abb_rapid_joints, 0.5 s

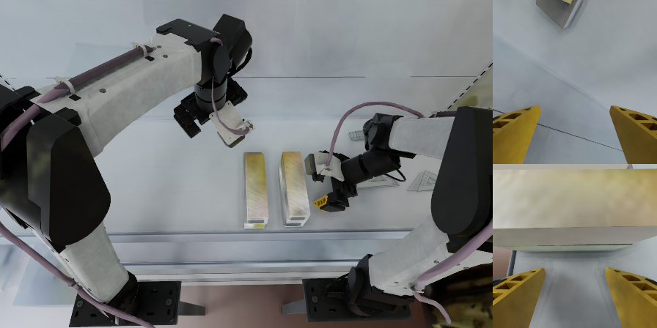R joints -13 98 47 -47 -38 -105, 247 -184 31, 3 62 -78, 100 0 3, 81. L joints -31 107 94 -63 -14 112, 372 63 154, 34 9 -94, -61 78 -15, 93. Camera -28 -2 620, 50 -2 -87, -2 -100 1
T_ROB_R: MoveAbsJ [-12.6,97.6,47.1,-47.4,-37.6,-105.4], vmax, fine, tool0;
T_ROB_R: g_MoveTo 80.9;
T_ROB_L: MoveAbsJ [-30.8,106.5,93.7,-62.6,-14.1,111.6], vmax, fine, tool0;
T_ROB_L: g_MoveTo 93.5;

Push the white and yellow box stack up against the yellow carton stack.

T_ROB_R: MoveAbsJ [-12.0,97.3,44.9,-46.9,-38.0,-104.8], vmax, fine, tool0;
T_ROB_R: g_MoveTo 81.0;
T_ROB_L: MoveAbsJ [-30.2,106.7,94.8,-63.0,-13.6,112.2], vmax, fine, tool0;
T_ROB_L: g_MoveTo 94.0;
